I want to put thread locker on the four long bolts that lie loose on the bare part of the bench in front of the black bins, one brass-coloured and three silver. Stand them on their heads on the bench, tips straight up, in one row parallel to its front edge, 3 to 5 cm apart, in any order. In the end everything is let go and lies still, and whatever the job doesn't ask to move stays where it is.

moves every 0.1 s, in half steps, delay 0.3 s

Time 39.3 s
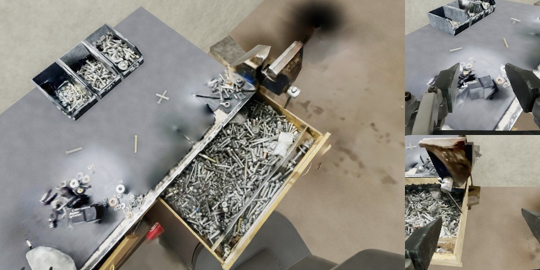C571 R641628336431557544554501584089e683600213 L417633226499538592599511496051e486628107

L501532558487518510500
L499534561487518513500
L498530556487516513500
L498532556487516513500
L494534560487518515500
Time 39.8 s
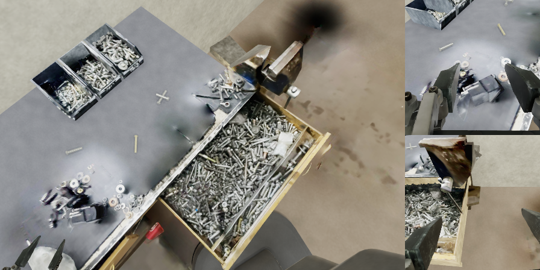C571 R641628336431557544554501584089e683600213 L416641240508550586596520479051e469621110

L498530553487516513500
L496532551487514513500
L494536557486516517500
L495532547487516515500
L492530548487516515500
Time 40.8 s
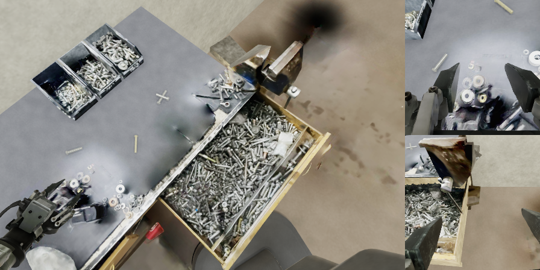C571 R641628336431557544554501584089e683600213 L414654269513569571578537450051e431582135

L492534540484512516500
L481536552482514522500
L487520544489512517500
L482524540488510518500
L473534548481512523500
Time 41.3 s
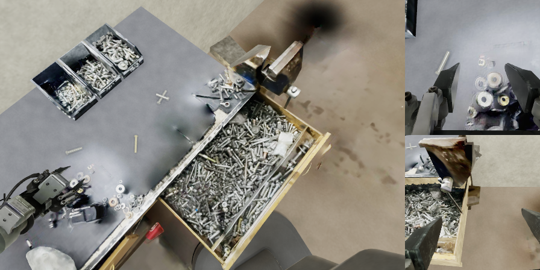C571 R641628336431557544554501584089e683600213 L410664280508581558563541434051e424551164

L477526559478514526500
L472524550477512528500
L472522540476510526500
L473518535476508526500
L483510520487504515500
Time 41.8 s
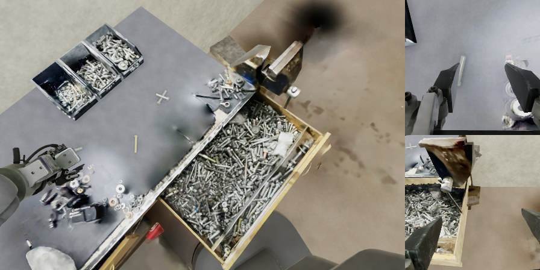C571 R641628336431557544554501584089e683600213 L405671291495590543547540421051e426546190

L484508516486504514500
L475512511476502519500
L489506517484504516500
L488506511487502513500
L485512503481498513500
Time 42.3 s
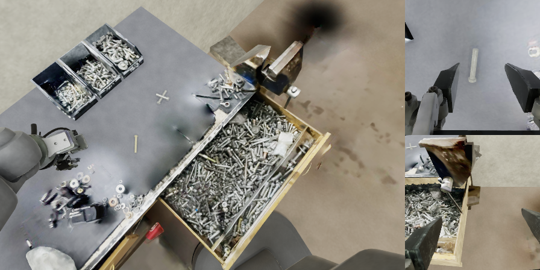C571 R641628336431557544554501584089e683600213 L400674297480595525537531412051e432545209

L490510510484500513500
L489508507490500510500
L489508501487498510500
L490508502483498512500
L492508506483498512500
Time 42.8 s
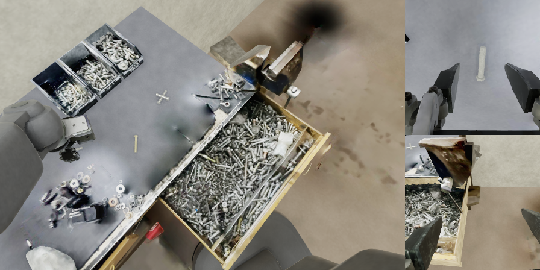C571 R641628336431557544554501584089e683600213 L398676299471595514533523409051e439547223

L489506504488498508500
L490504502493498505500
L493502499
hold
hold
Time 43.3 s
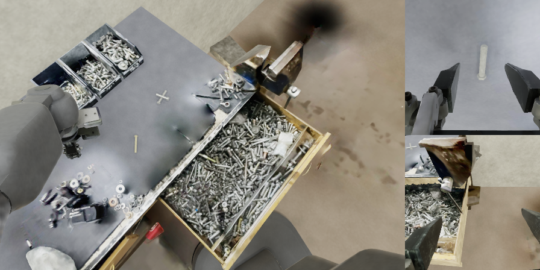C571 R641628336431557544554501584089e683600213 L396678299464593502533515407051e443551231

hold
L498510499500500500477
L498518499500502500477
L500520497500502500476
L501518498500502500487
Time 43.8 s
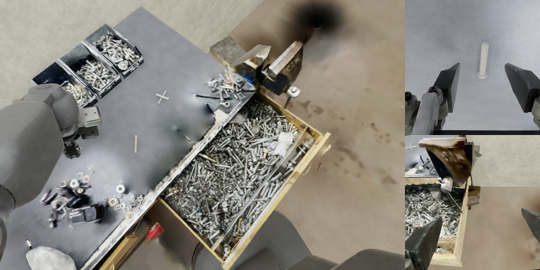C571 R641628336431557544554501584089e683600213 L396678299463593501533514407045e444552232

L500514500500502500489
L500512500500500500494
L500508503500500500494e491512495
L502506504e489512494
L505508504
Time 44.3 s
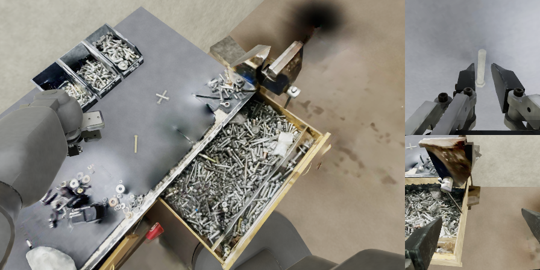C571 R641628336431557544554501584089e683600213 L395683299463593501532514406018e443554232

L502508504
L502506501501500498491
L503504500501500498491
L504498498498500499495
L504490501
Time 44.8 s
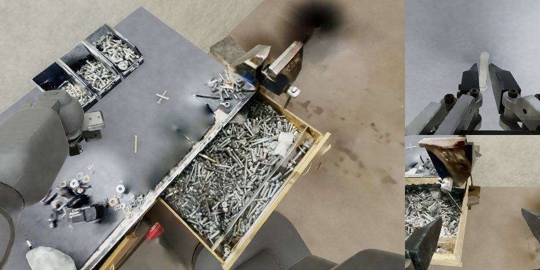C571 R641628336431557544554501584089e683600213 L395684299463593502532515406011e442556232

L503476503
L502464504e491480482
L500476503e491488485
L503494503
L504500501
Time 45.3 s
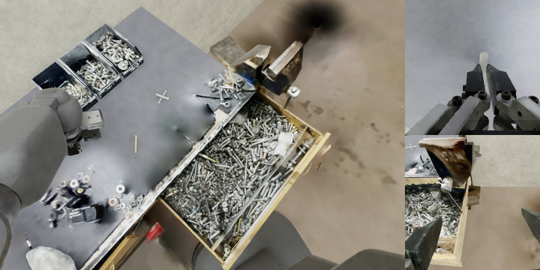C571 R641628336431557544554501584089e683600213 L395680299463593501532514406008e442555231

L504500501
L504500501
hold
hold
hold
hold
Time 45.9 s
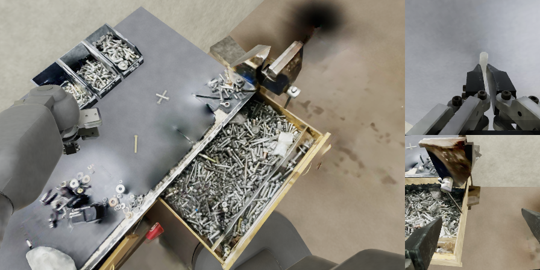C571 R641628336431557544554501584089e683600213 L395679299463593501532514406008e440554229

L502496504507500495500
L504494508512498489500
L507490516517494483500
L512486526523492478500
L516482534525490476500
L521482538523488478500
L526484544525486476500
L527486540523486475500
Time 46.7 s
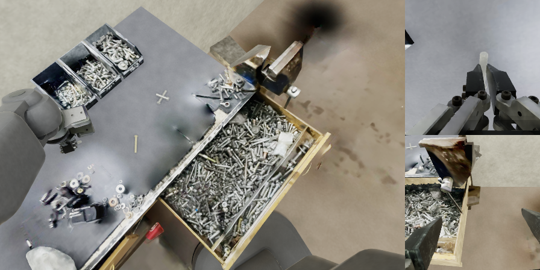C571 R641628336431557544554501584089e683600213 L398676304479597515541523412008e435554221

L525488539522484477500
L528488544522482477500
L532490542522482477500
L531492541522480477500
L538494542520480475500
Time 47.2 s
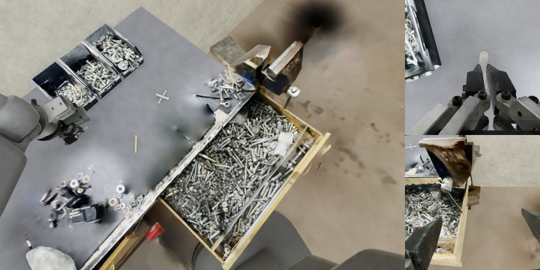C571 R641628336431557544554501584089e683600213 L406672315496594534559530425008e430557214

L542496543519480477500
L545498545519478477500
L550500544520478475500e485540480
L552502543521480478500e485544480
L554502542521478478500
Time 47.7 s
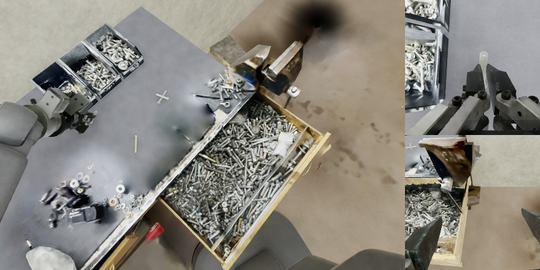C571 R641628336431557544554501584089e683600213 L415669327507585553578528444008e426564210

L558504543522480477500
L555506537523480478500
L550510534522480479500
L554510532522480479500
L553512531524482481500
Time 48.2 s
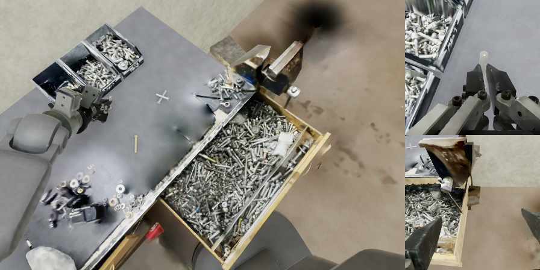C571 R641628336431557544554501584089e683600213 L427669339509570571592521468008e424574206

L551514524524484481500
L529514511515490489500
L525516508513490490500
L521512515519488490500e507518516
L531522510516490490500e511514522
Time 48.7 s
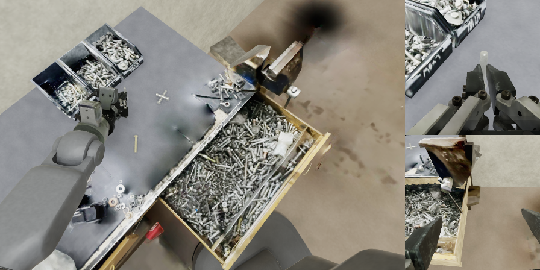C571 R641628336431557544554501584089e683600213 L438671346507553585598510485008e424584205

L525524505514492493500
L516518503514494493500
L512520502511494493500
L509512505509494495500e511502525
L507508504507496498500e510486529
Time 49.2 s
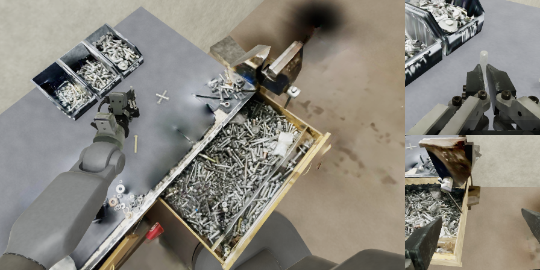C571 R641628336431557544554501584089e683600213 L442673349502538592600504496008e425589208

L506510502504500501500
L502512501506498499500
L503514500
L507512498e507490519
L502504501e508482522
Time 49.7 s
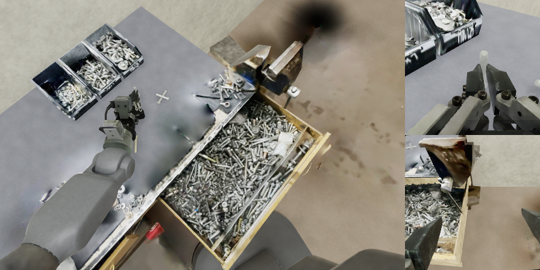C571 R641628336431557544554501584089e683600213 L443674351500531595600501500008e427590212

hold
L498504499
hold
hold
hold
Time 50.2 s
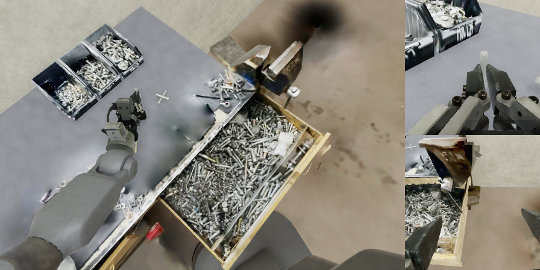C571 R641628336431557544554501584089e683600213 L444675351500531595600501500008e428590214

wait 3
L500500500501500498515
L500502500501500498515
L500502500500498500512
Le504488511
L504494493e499482504
L501490483
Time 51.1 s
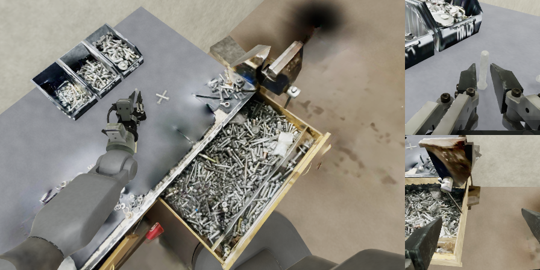C571 R641628336431557544554501584089e683600213 L444676351499530595600501501021e428589214

L496482471
L499476463
L502480463492498491500
L508486465485496480500
L511486478482492475514
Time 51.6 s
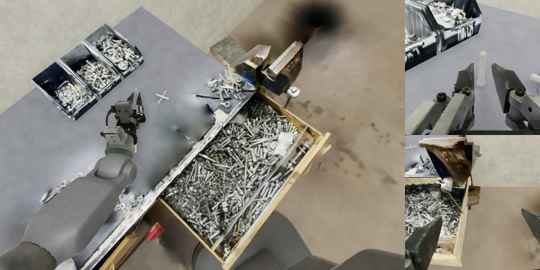C571 R641628336431557544554501584089e683600213 L444672346499530595600501501021e426585212

L516490487478490474514
L521490494478490474510
L519490495478488474500
L519494495478486474500
L517492498478486477500
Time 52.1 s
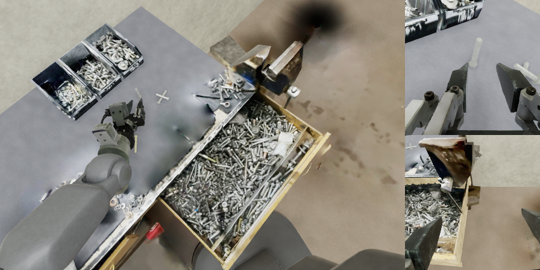C571 R641628336431557544554501584089e683600213 L447671340501548588598480510034e423579206

L517494501478484477500
L519492505478484477500
L518494507477482478500
L512494510475480480500
L515494513477480481500
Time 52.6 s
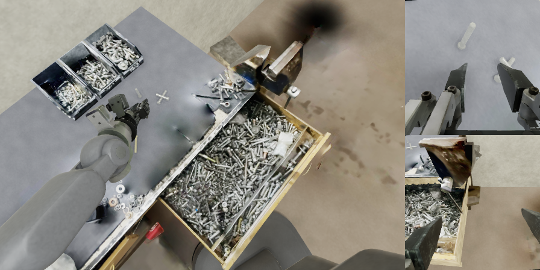C571 R641628336431557544554501584089e683600213 L452672338504566575588462529034e424576208

L511494515478480482500
L513496516476478482500
L510496516474478484500
L509494520476478485500e521530541
L503496521476474485500e524542540
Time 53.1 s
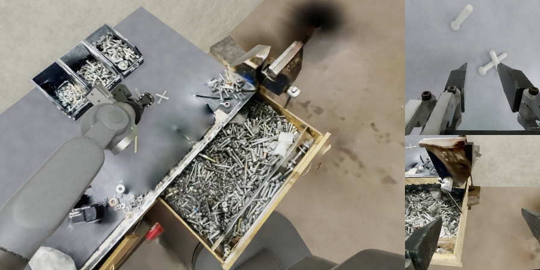C571 R641628336431557544554501584089e683600213 L457672340506581558572457554034e428575216

L511500522477472484500
L511500522475474487500
L506504518478476489500e538570545
L507508516483480489500
L505512509484482492500
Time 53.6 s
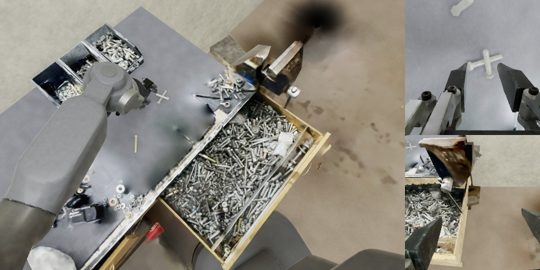C571 R641628336431557544554501584089e683600213 L459671344506592539553465577034e435582227

L499506507491488495500
L502506507491488495500
L500510503484484494500e540532533
L508508506487486494500e543532536
L506506505491490495500
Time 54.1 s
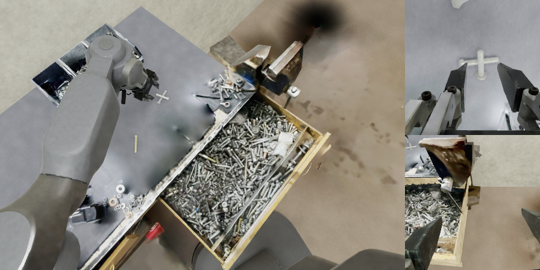C571 R641628336431557544554501584089e683600213 L460673346507596528540472587034e443592235

L499506502494492498500
hold
Le507512504
Le506512502
L508502499
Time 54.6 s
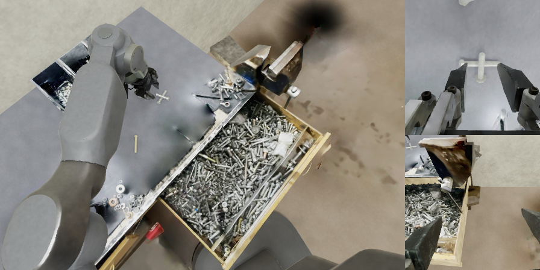C571 R641628336431557544554501584089e683600213 L461674348507597522533477591034e449596240

hold
hold
hold
hold
hold
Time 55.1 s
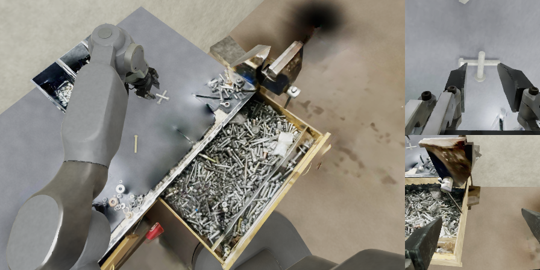C571 R641628336431557544554501584089e683600213 L461674347508597522532477592034e450597240

hold
hold
L500506500
L500512503
L502518504500504500493
L502520504500504500493
